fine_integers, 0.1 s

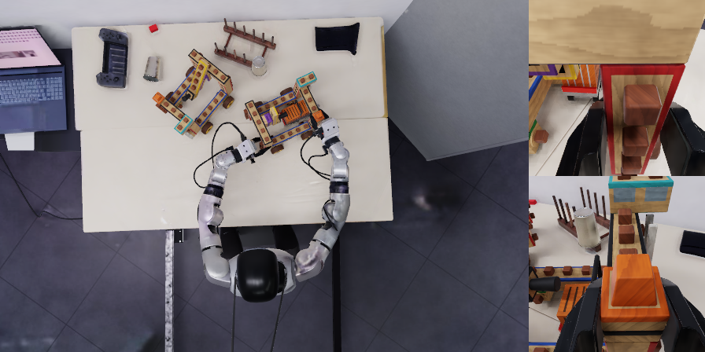R 498 -227 182, 90 35 -26, 36 -93 -1, 31. L 420 -48 126, 34 -91 -26, -94 -35 1, 31. Camera 240 -24 1505, 5 -1 -100, -9 -100 0
49829,-22662,18247,-22878,-4165,-17503,3118,42023,-4789,12573,16921,-11619,12892,3124

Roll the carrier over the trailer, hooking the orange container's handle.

50013,-22918,18514,-22927,-4208,-17650,0,42184,-5228,12571,16953,-11740,12963,0
